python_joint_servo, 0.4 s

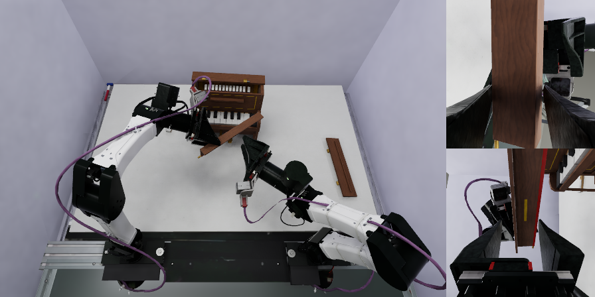R joints 41 64 22 46 -15 -91, 276 -52 262, 56 83 4, 5 1 -100, 54. L joints -20 97 82 -36 67 -20, 288 39 258, -6 -95 -30, -39 -26 88, 55. Camera -159 19 971, 51 -1 -86, 1 -100 1
right.servo_j([0.712, 1.120, 0.381, 0.795, -0.269, -1.582])
right.gripper.move(0.054)
left.servo_j([-0.346, 1.694, 1.428, -0.627, 1.162, -0.343])
left.gripper.move(0.055)

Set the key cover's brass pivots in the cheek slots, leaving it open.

right.servo_j([0.717, 1.126, 0.398, 0.812, -0.264, -1.586])
right.gripper.move(0.055)
left.servo_j([-0.345, 1.690, 1.431, -0.644, 1.154, -0.334])
left.gripper.move(0.014)
